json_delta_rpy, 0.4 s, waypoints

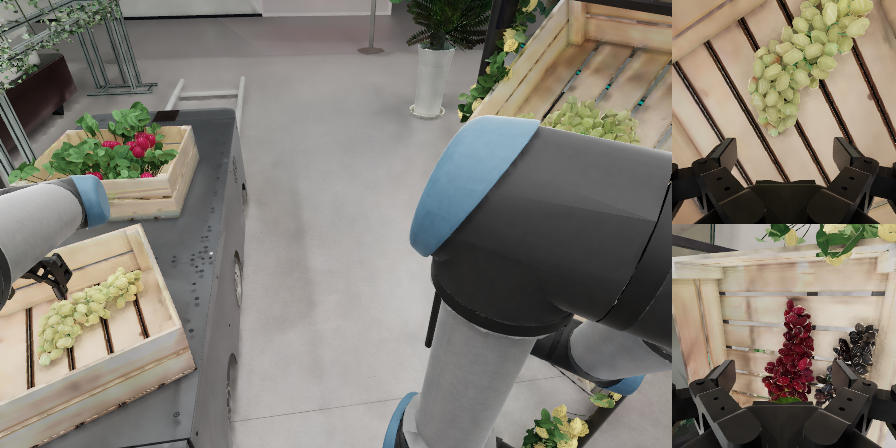R 371 -506 172, 34 -72 -61, -26 55 -79, 85. L 464 517 178, 5 8 -100, -7 -99 -8, 85. Camera -129 31 738, 79 -11 -61, -14 -99 0

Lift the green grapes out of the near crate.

{"right": {"rotation": {"roll": 0.0, "pitch": -0.1, "yaw": 0.0}}, "left": {"position": {"x": 13.2, "y": 26.7, "z": -101.2}, "rotation": {"roll": 0.2, "pitch": -0.3, "yaw": -12.5}}}
